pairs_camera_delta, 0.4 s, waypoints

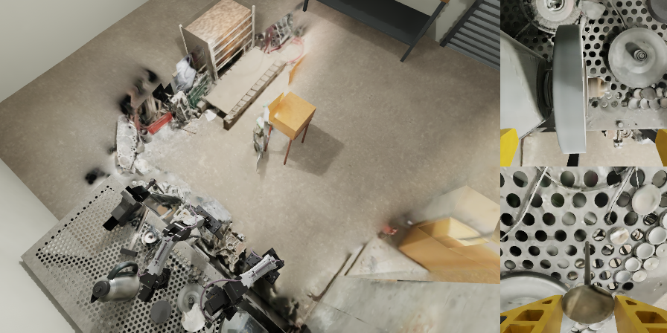R -456 610 1380, 2 37 93, 15 -92 36, 33. L -145 649 1165, -31 68 67, -76 -60 26, 94. Camera 1639, 0 -40 -92

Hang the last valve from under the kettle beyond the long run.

R: position x=+16 y=-5 z=-5 rotation rx=-2.1 ry=-1.0 rz=+0.9 grip=-33 | L: position x=+0 y=+0 z=+0
